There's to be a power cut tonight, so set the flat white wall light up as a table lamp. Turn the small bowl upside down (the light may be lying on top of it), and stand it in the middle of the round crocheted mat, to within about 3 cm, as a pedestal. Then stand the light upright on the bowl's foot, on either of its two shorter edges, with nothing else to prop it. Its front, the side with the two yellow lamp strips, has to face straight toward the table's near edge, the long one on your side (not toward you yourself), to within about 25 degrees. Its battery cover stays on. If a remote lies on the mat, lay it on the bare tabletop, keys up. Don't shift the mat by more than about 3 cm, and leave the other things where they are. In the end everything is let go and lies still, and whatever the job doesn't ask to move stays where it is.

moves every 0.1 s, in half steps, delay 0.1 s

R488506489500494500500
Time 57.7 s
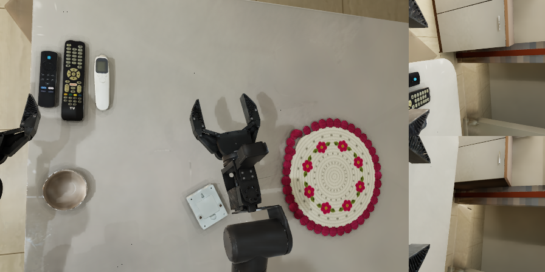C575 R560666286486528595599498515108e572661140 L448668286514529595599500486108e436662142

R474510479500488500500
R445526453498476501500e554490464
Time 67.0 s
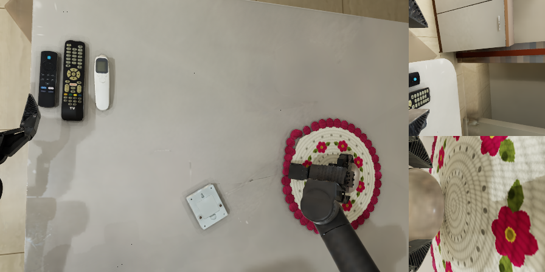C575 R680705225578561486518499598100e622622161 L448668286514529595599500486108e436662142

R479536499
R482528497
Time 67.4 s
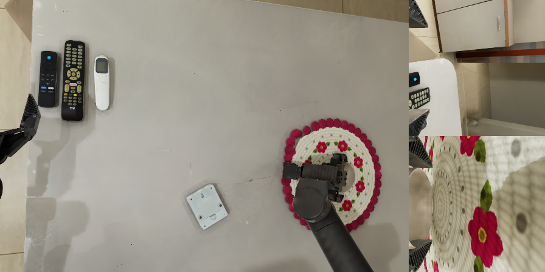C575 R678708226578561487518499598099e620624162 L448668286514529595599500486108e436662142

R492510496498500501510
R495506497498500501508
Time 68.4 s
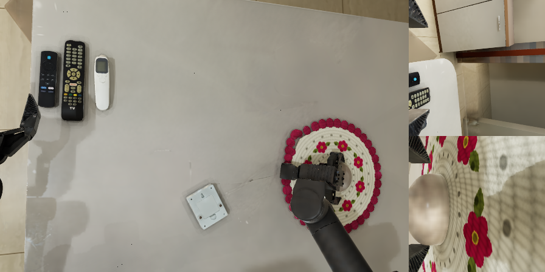C575 R675707225577562485518501598108e621623161 L448668286514529595599500486108e436662142

R444428503497482509500
R423432497493468519500
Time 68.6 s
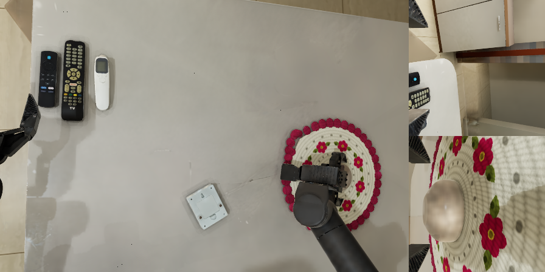C575 R671700225577563487515502599108e624618159 L448668286514529595599500486108e436662142

R401442479486450528500
R384454472481436533500
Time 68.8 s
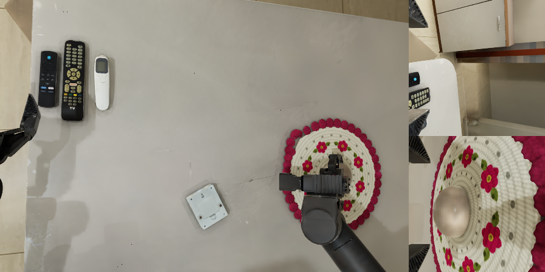C575 R662694225572569495501506600108e629609154 L448668286514529595599500486108e436662142

R373462465483426533500
R373466465486424530500
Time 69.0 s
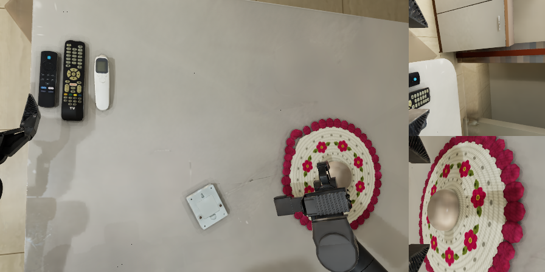C575 R649690222563578508475511596108e633595147 L448668286514529595599500486108e436662142

R370476460490420526500
R370482460495418523500
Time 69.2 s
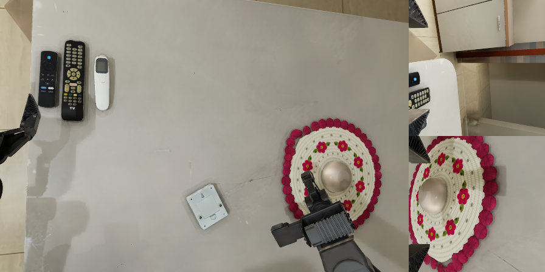C575 R631687219546586525441509580108e634579141 L448668286514529595599500486108e436662142

R370494456497418518500
R370502456502418514500
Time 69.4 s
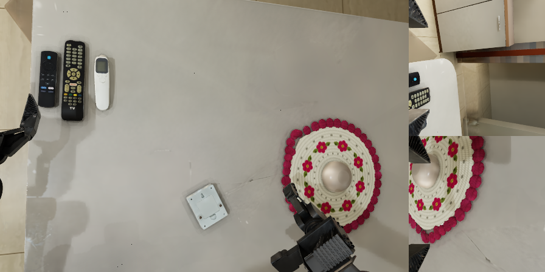C575 R618685216530588537419504558108e633570138 L448668286514529595599500486108e436662142

R370514454507420510500
R370522454513420508500
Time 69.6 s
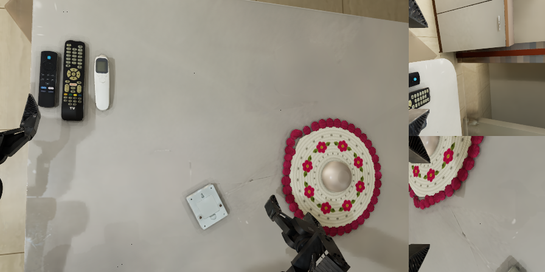C575 R604686213514587547405499531108e632566137 L448668286514529595599500486108e436662142

R367534452517422507500
R371540451522424503500
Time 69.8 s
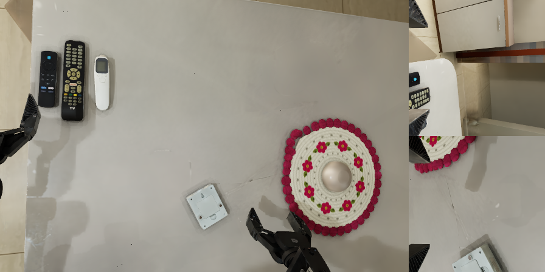C575 R591688210497583556400496501108e632567138 L448668286514529595599500486108e436662142

R378544453524432503500
R392546457524440503500
